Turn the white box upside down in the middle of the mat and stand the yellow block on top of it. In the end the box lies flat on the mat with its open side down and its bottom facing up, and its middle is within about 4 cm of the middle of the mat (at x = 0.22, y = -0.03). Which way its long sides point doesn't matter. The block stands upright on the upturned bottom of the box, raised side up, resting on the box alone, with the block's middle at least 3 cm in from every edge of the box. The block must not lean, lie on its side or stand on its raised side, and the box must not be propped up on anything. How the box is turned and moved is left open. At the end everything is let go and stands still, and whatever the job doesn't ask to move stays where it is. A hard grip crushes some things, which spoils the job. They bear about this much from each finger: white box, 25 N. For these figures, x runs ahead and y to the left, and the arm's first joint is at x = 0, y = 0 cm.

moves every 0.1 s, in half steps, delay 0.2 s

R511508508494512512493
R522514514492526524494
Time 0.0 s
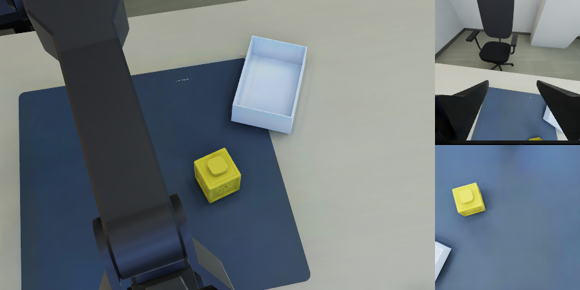C560 R457603365471562573593500537087

R541528525487544542495
R550534529484556554500
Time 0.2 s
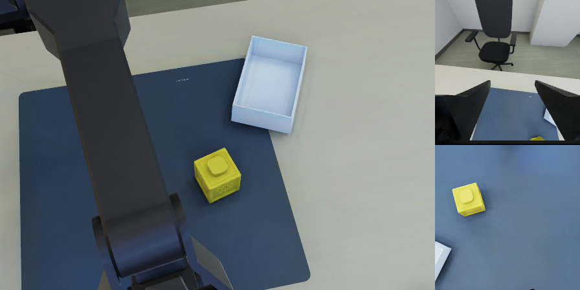C560 R459605367473562574596507529078

R560538529483564562490
R561542526481564562500
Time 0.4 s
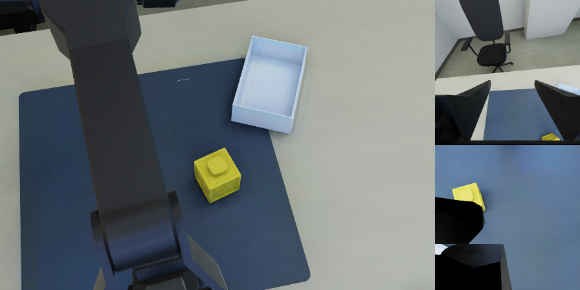C560 R464609369477561575596526509072

R565542524484564563491
R565542520487566564500
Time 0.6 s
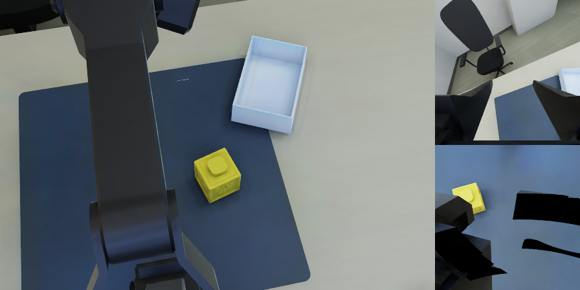C560 R469613372482562576588545484066

R567540514491566564492
R570542511491566564500
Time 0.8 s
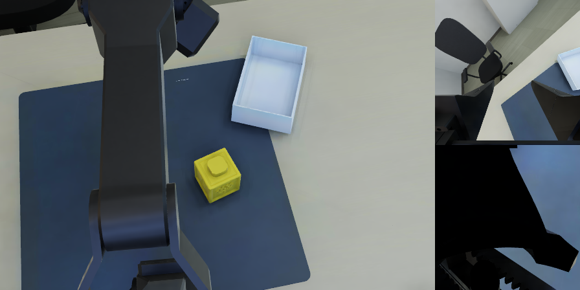C560 R475617374486562577570561463062

R570540506493566563491
R571540504496566564500
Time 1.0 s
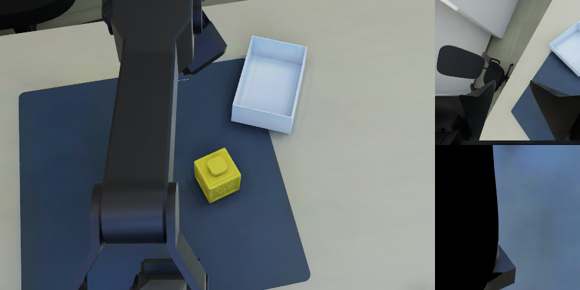C560 R482621375491562578543573447057

R569542500497566563491
R569542496497566563500
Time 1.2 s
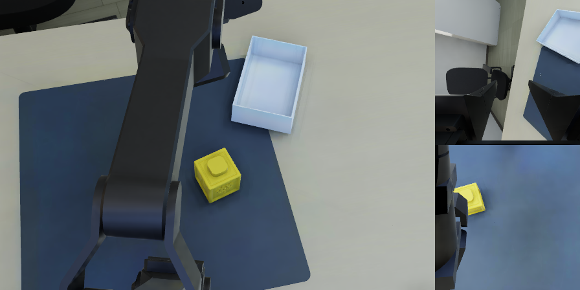C560 R488625376496563578513578438049

R568542489500566564492
R567540487503566565500
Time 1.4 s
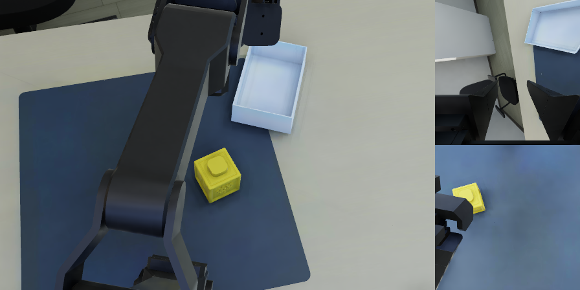C560 R495628376502563578482576438045

R567540483505566564492
R566538479506566564495
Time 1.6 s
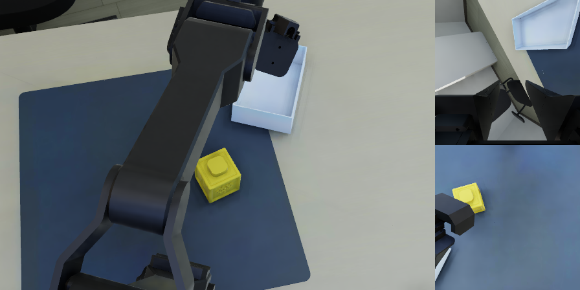C560 R502632375506564577451569447042

R563540474507566565493
R562540472509566565500
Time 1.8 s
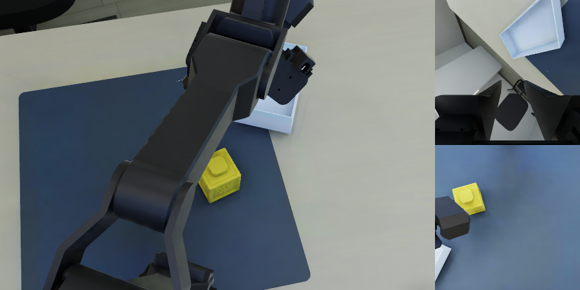C560 R509636374510564576426556463034

R557540470512564561500
R555538467513564558500
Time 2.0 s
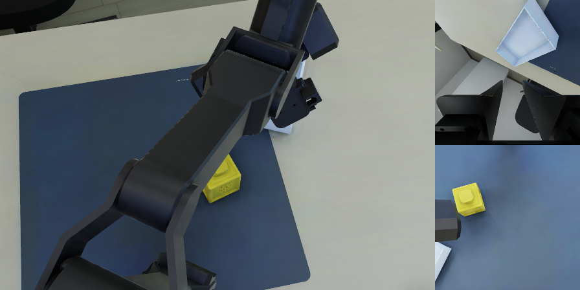C560 R516639371514565575409538484033

R542528471512550548500
R530522479509538538500
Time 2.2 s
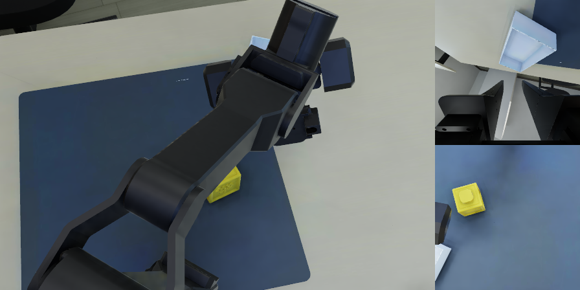C560 R523643368518565574402519507033

R514510491504518518500
R505502496502506504500
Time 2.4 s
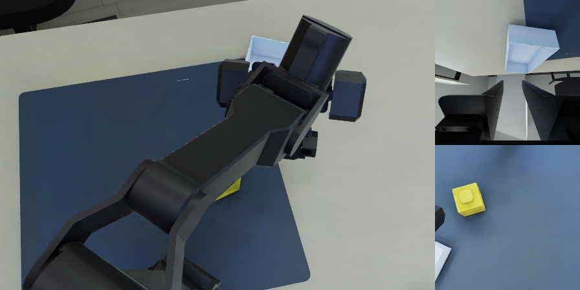C560 R526645366520565573403506522033

hold
hold
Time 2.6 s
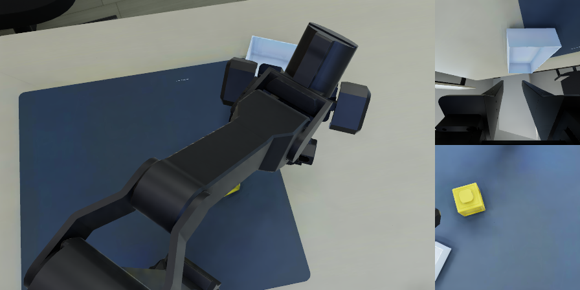C560 R527646365520566573403503525033

hold
hold
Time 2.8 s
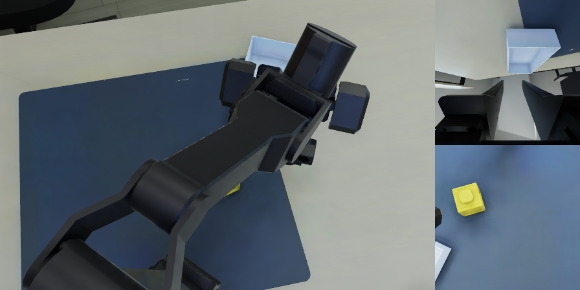C560 R527646365521565573403503525033

R507510510
R511522519500500500500
R516538528499500503495
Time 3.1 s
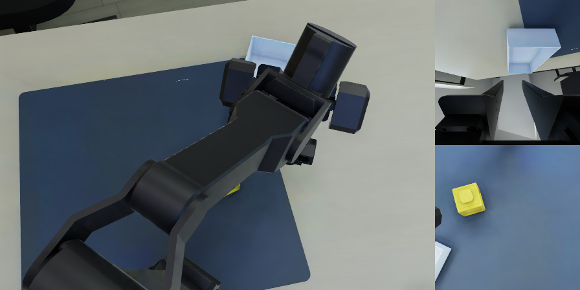C560 R527646366521565573403503525033

R520550532499500503495
R517548525
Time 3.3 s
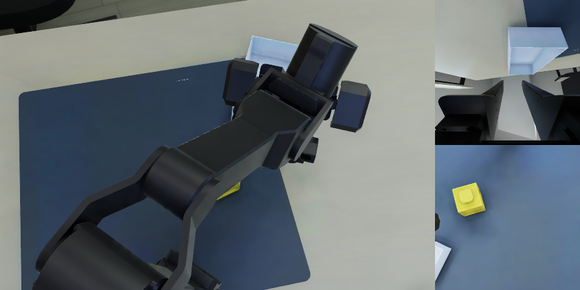C560 R529650368520566573403503525031

R510540515
R503522505
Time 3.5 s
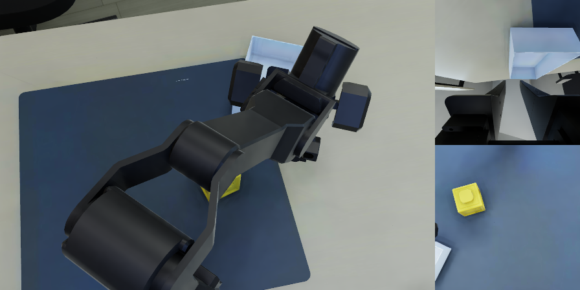C560 R531655371520566573403503525027

R501508502
hold
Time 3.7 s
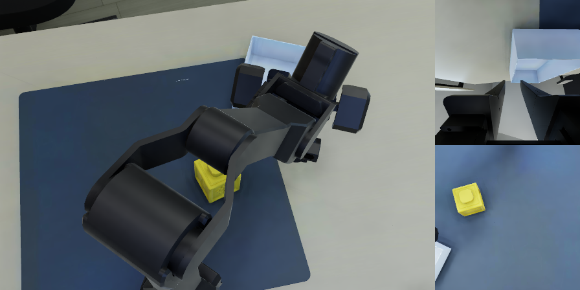C560 R531657372520566573403503525027

hold
hold
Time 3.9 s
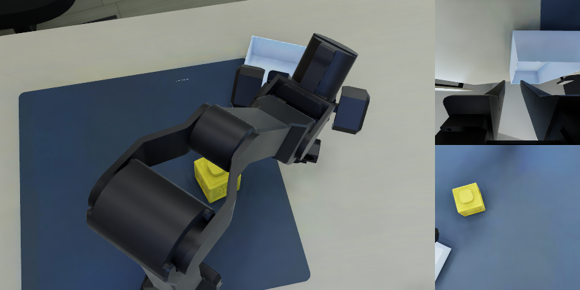C560 R531657372520566572403503525027

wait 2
R496514502
R496526502
R496534500
R499532498499502498500
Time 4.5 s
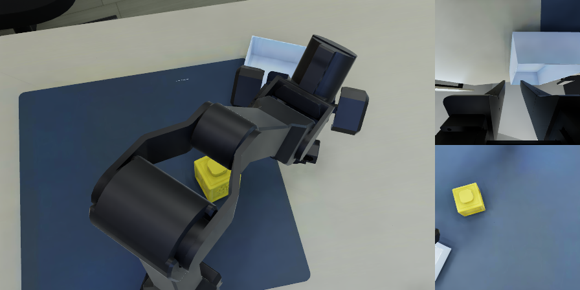C560 R530660372520566573403502524027

R500518500499502498472
R502506499500502500472
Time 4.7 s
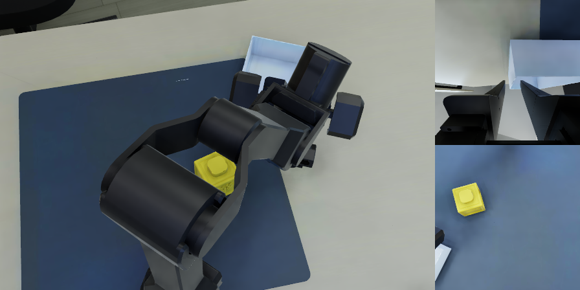C560 R530663372520566573403502525027

R500500500500500500486
hold
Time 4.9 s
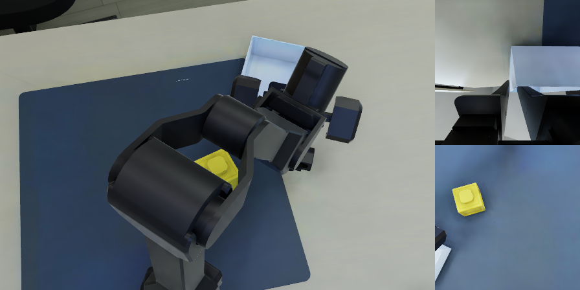C560 R530664372521566572403503525001

hold
hold
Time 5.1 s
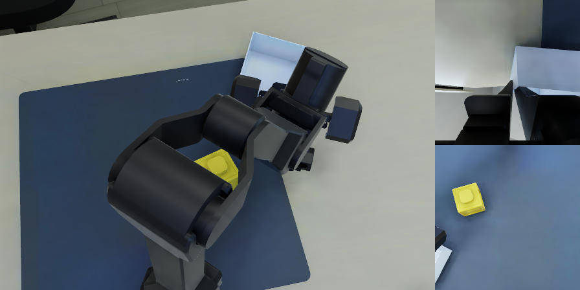C560 R530664372521566572403503525001

R501478502
R501458502
R501446502
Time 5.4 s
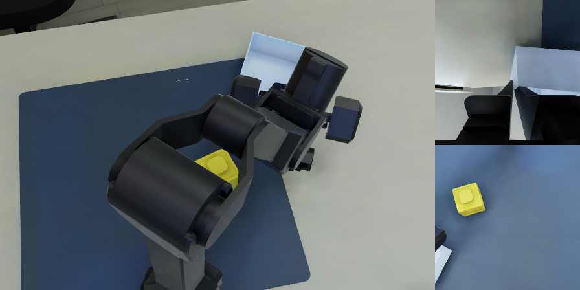C560 R530663372521566572403503525001

R501446497
R499466498
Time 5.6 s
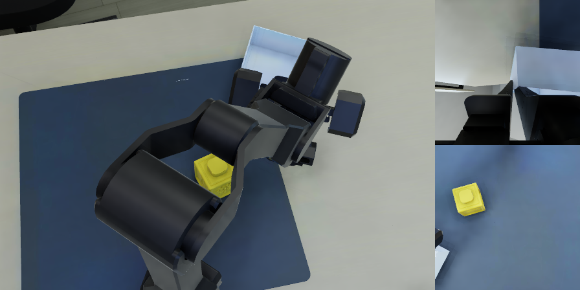C560 R531658372521566572403503525001

R498486501
hold
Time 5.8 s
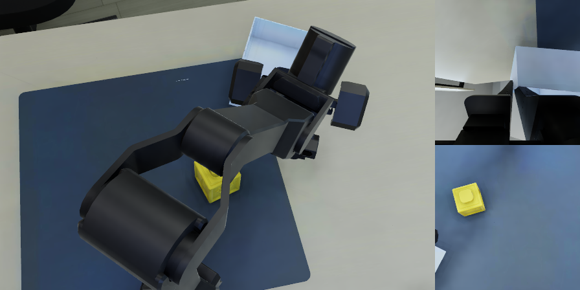C560 R530654372521566572403503525001

hold
R492480506499490489499
